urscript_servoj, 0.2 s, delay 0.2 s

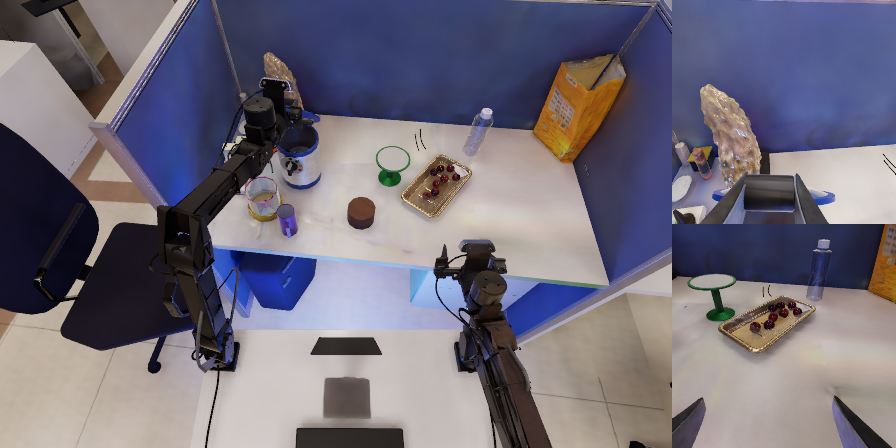R joints 6 2 1 -11 10 0, 243 -298 123, 97 -4 -25, -3 -100 5, 88. L joints -15 106 92 8 -4 2, 572 146 309, 96 -23 -16, -23 -97 1, 32. Camera -172 12 916, 52 1 -85, 1 -100 -1
servoj([0.0984, 0.0395, 0.0224, -0.1993, 0.1683, -0.0032]) # right
rq_move(0) # right
servoj([-0.2553, 1.8457, 1.6001, 0.1354, -0.0772, 0.0275]) # left
rq_move(162) # left

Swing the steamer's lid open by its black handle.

servoj([-0.2396, 2.2265, 2.1610, 0.0639, -0.0600, 0.0343]) # left
rq_move(198) # left
